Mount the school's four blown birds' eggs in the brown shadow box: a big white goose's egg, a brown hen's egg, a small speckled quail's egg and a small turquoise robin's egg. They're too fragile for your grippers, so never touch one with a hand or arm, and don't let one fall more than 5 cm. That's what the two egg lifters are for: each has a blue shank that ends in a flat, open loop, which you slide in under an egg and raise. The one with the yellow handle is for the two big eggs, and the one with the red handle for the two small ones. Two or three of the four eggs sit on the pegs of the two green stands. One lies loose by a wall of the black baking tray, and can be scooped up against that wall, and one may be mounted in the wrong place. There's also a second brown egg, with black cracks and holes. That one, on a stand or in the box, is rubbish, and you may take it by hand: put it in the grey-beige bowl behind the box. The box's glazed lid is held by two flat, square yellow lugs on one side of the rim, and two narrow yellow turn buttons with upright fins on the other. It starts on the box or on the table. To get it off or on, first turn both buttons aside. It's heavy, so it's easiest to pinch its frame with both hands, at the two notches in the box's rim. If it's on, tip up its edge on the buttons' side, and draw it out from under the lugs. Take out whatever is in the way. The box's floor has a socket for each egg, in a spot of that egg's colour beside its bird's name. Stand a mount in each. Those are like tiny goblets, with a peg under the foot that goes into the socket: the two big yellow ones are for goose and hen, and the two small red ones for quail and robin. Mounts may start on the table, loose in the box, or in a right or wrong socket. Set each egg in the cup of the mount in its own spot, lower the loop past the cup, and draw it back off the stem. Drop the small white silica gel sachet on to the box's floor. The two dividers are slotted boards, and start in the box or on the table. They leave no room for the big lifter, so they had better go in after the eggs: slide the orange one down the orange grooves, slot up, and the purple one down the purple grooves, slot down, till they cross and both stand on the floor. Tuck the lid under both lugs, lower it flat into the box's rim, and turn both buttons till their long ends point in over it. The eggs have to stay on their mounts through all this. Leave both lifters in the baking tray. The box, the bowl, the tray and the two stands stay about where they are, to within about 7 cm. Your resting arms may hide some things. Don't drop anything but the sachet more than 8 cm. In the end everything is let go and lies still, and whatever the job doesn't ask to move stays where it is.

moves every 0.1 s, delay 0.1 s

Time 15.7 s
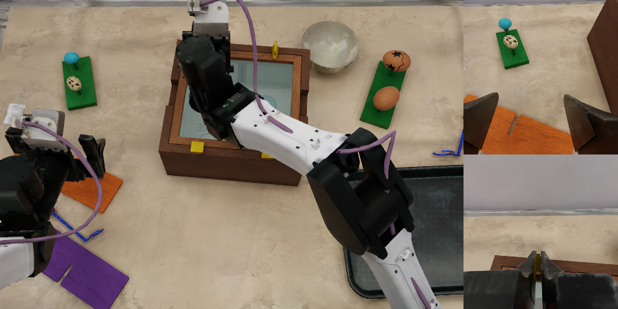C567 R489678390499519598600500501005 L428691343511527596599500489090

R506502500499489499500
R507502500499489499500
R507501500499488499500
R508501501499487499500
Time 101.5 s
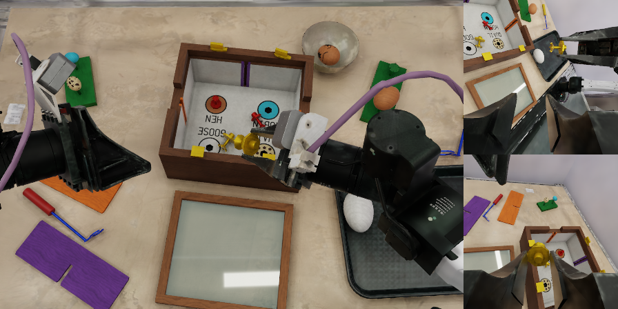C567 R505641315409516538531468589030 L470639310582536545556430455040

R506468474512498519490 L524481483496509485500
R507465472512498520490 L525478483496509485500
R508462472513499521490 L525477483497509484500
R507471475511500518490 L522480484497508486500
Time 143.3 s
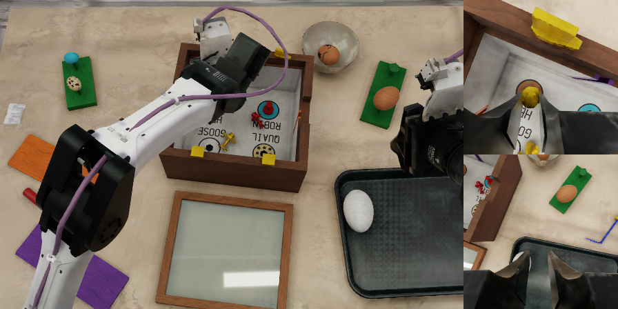C567 R567665329480565574597500526025 L492701371483573567597500525022

L500498500
L500497500
L500498500
L500498500
L500498500
L500498500
L500498500
L500498500
L500498500
L500498500
L500498500
L500498500
hold
L498500501502501500490
L496501502503502500490
L494503502504502500490
L495498503504502500490
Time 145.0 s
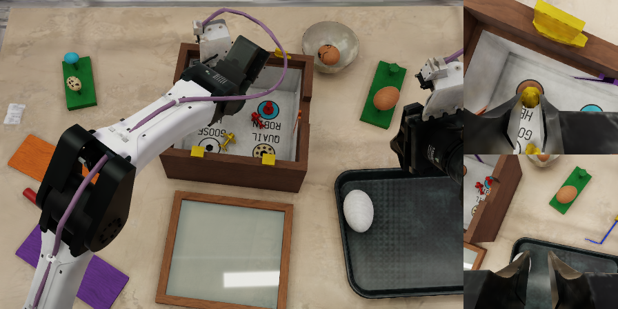C567 R567665329480565574597500526025 L492702371483572567597499524022

L496498503502502501490
L497498502
L497498502
L497498502
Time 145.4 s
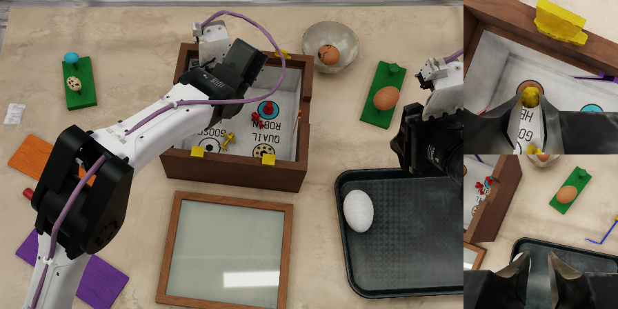C567 R567665329480565574597500526025 L492702371484571569597499523022

L497498502
L498498502
L499498501
L500498501
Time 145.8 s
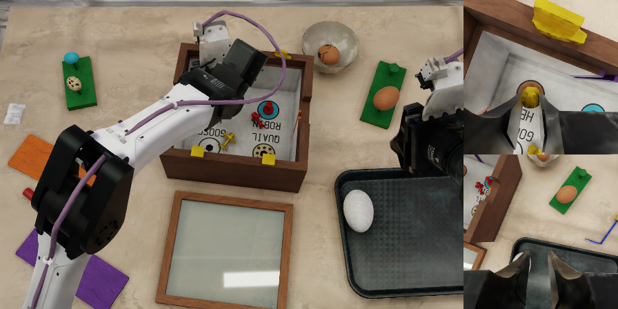C567 R567665329480565574597500526025 L491702371485571569598500522022

L500497501
L500497501
L500497501
L500497500
L500497500
L500497501
L500497501
L500498500
L500498500
L500498500
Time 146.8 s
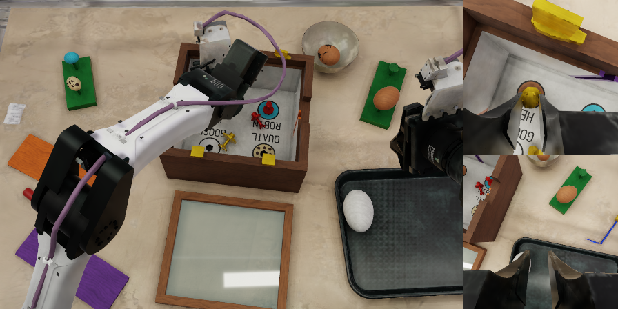C567 R567665329480565574597500526025 L491702371485571569598500522022

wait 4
L499504500
L499506500
L499508499499500501490
L499510499
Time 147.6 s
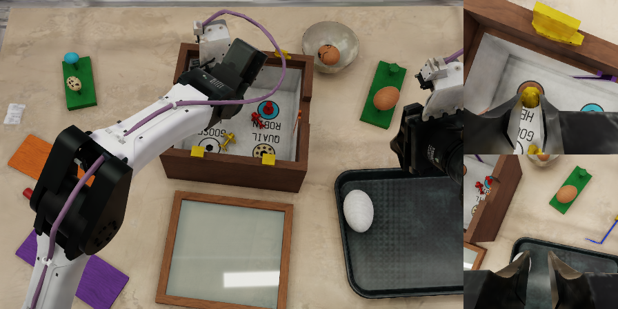C567 R567665329480565573597500526025 L491702371485570569598500522022

L499511500
L499513500498500501490
L499514500
L499515499
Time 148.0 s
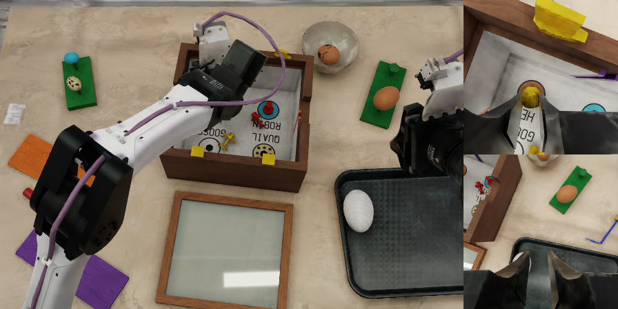C567 R567665329480565573597500526025 L491702371485571569598500522022

L499515499
L499515499
L499515499497500502490
L500514499497500502490
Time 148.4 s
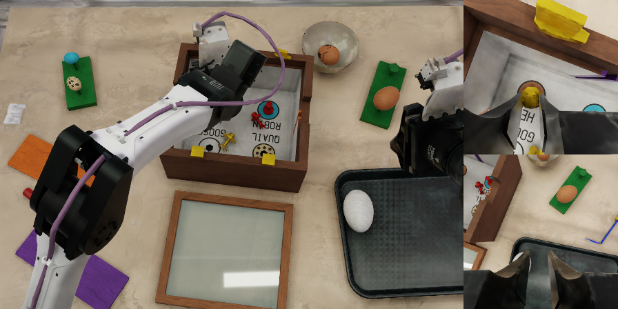C567 R567665329480565573597500526025 L491702371485570569598500522022

L500514499497500502490
L500514499497500502490
L500513499498500502490
L500512499
L500508498
L500506498
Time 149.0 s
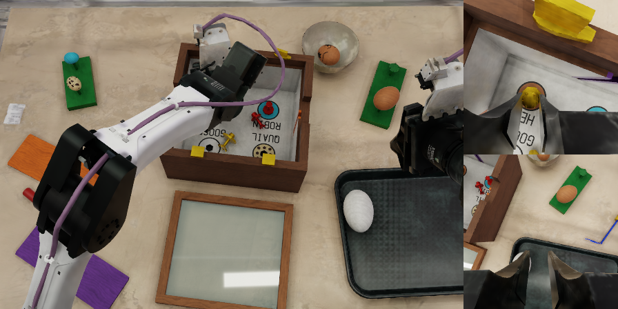C567 R567665329480565573597500526025 L491704372484571569598500522022

L500506498
L499505498
L499505498
L499505498
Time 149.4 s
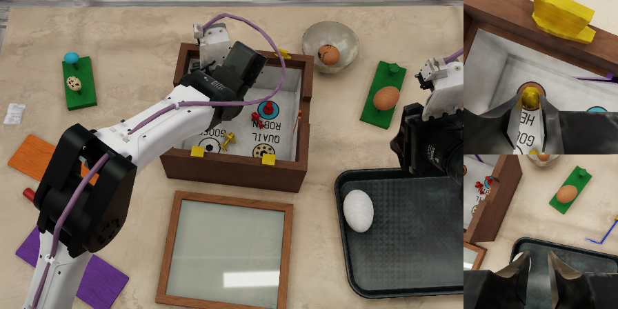C567 R567665329480565573597500526025 L491704372484571569597501522022

L499505498
L500500500500500500490
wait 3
L500500500500500500514
L500500500500500500514
L500500500500500500512
L501494501
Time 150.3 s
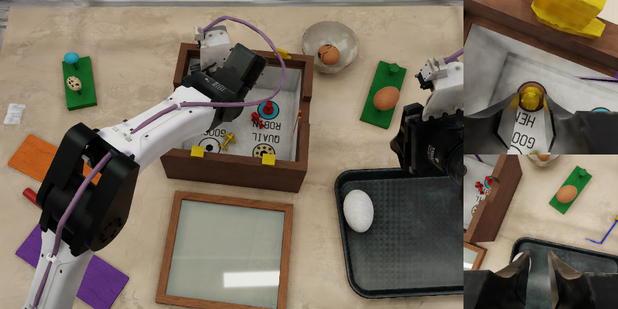C567 R567665329480565573597500526025 L491707371483572568597502522034

L501480502
L502472502
L502461500501501499500
L502451499501503499500
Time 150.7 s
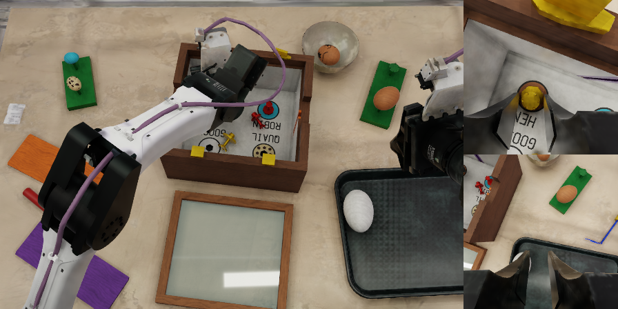C567 R567665329480565573597500526025 L491707371482572567597503522034

L504456494498509499500
L505464487495515499500
L508470482493520499500
L510474480492523499500
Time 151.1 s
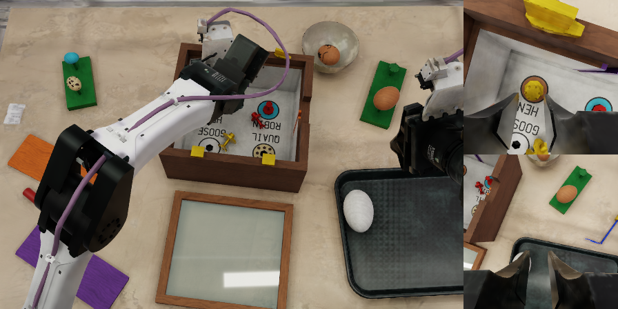C567 R567665329480565573597500526025 L491701369485575564599506516034

L509479478491524499500
L508484476490524500500
L508486475489525500509
L508486475489525500509
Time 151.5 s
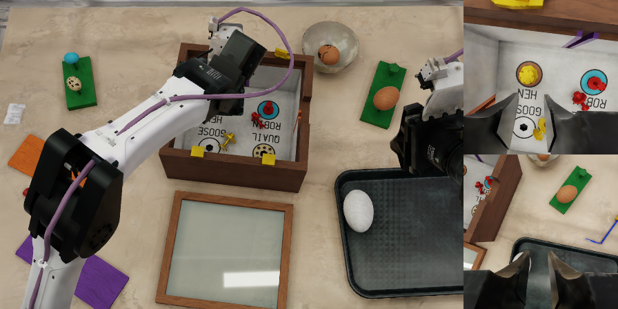C567 R567665329480565573597500526025 L494699364497581558600507495035

L507485475489525500507
L507482475490525500500
L509480476490525499500
L511477478492524498500
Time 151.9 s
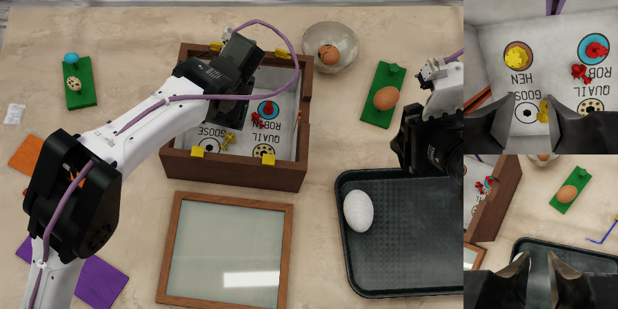C567 R567665329480565573597500526025 L495702357505589546596508473043

L512474483494520497500
L511475486495518496500
L509477487496516496500
L509480487496515497500
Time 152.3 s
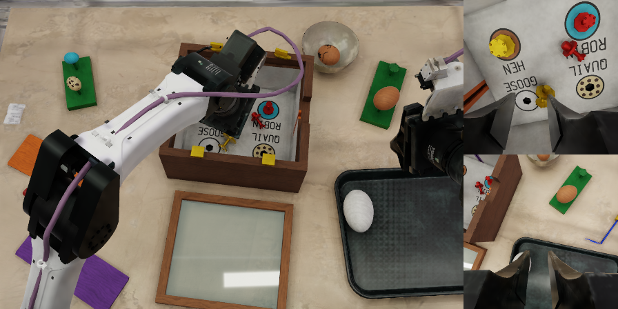C567 R567665329480565574597500526025 L496700353511592537590507457043

L508482488496513497500
L508481490497513497500
L509483490496513497500
L508486489496513497500
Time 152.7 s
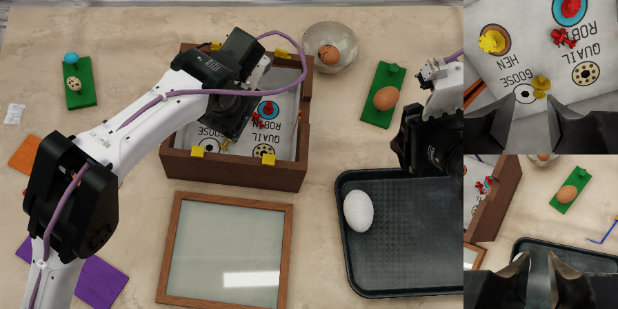C567 R567665329480565574597500526025 L496699350514594531585505448043

L508488491497510497500
L507492492497507497500
L507493494498505497500
L507492496499504497500
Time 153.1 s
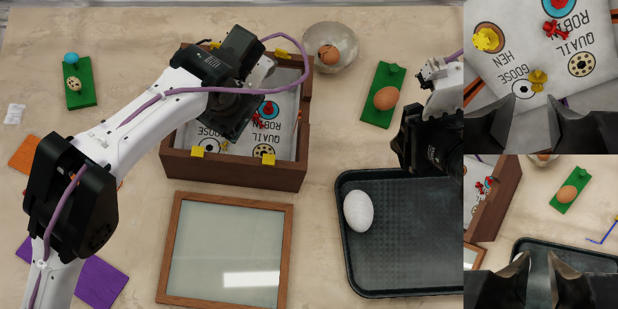C567 R567665329480565574597500526025 L497697348516595527582503442043

L507493497500504497500
L507492498500503497500
L507493498500503497500
L506493499500502497500
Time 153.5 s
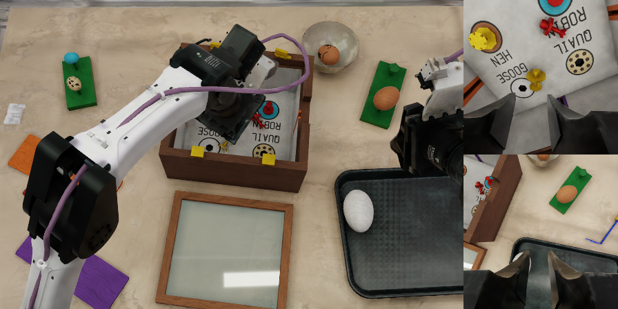C567 R567665329480565574597500526025 L497697348517595526581502441043

L504496499
L502497498
L501498499
L501498500
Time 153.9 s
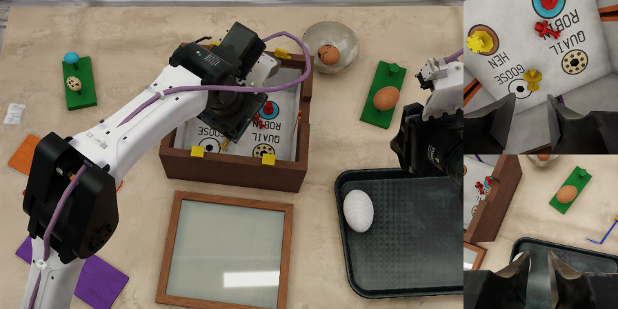C567 R567665329480565574597500526025 L498696348519595526580500440043

L500498500
L500498500
L499498500
L499498500
L499498500
L499498500
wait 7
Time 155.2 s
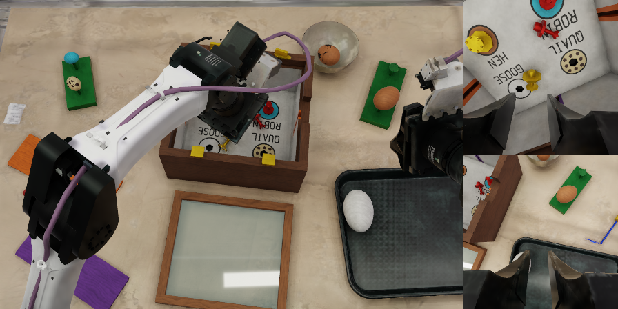C567 R567665329480565574597500526025 L498696348520595526580500439043

hold
L499502500
L499502500
L499502500
L500509501499500502500
L501516502497499503500
L502523504496499504500
L504529505495499505500
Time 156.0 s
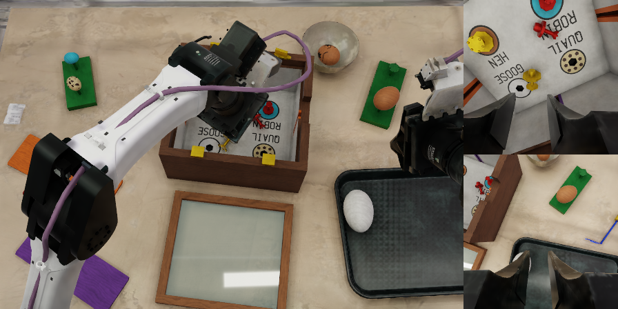C567 R567665329480565574597500526025 L499695348520594526580500439043

L504530505495499505500
L502531502495499505500
L501527501496499504500
L503522502497499503500
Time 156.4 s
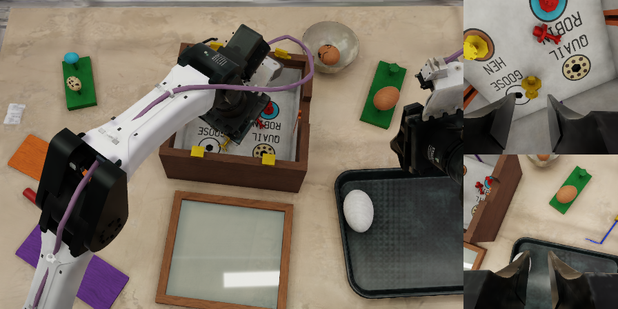C567 R567665329480565574597500526025 L499700348518596523580500439043

L503521503497499503500
L503522503498499503500
L503523503498499503500
L502523502498499502500
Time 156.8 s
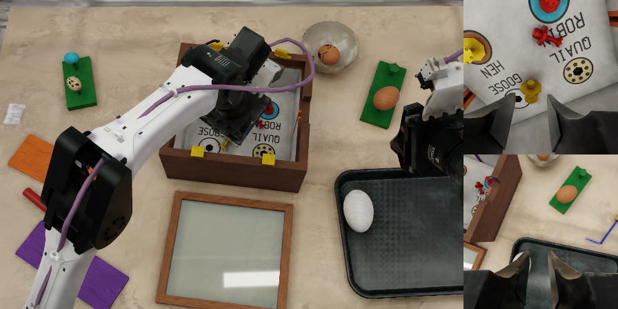C567 R567665329480565574597500526025 L499702349517596522580500439043

L503523502
L502522503
L502521502
L502521502498499502500
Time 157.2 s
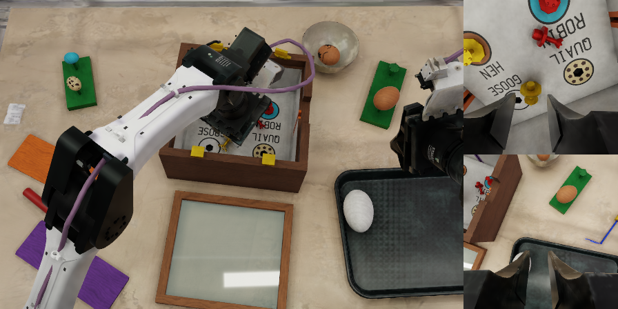C567 R567665329480565574597500526025 L500703349517596522579500439043

L502521502498499502500
L502521502498499502500
L502518501
L502509502
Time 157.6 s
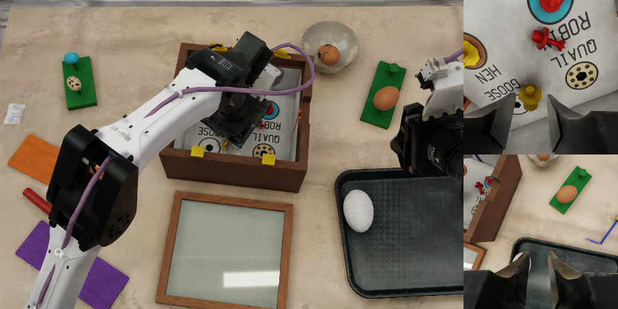C567 R567665329480565574597500526025 L500707349515597520580500439043

L502499503
L502496503
L502496503
L501496501
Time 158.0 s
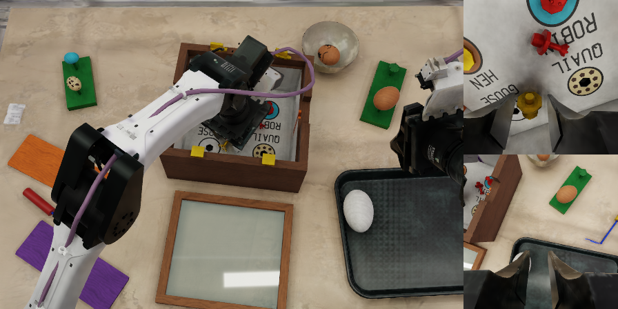C567 R567665329480565574597500526025 L500709349515597520580500440043

L501496500
L500497500
L500497501
L500497501
L500497501
L500498500
hold
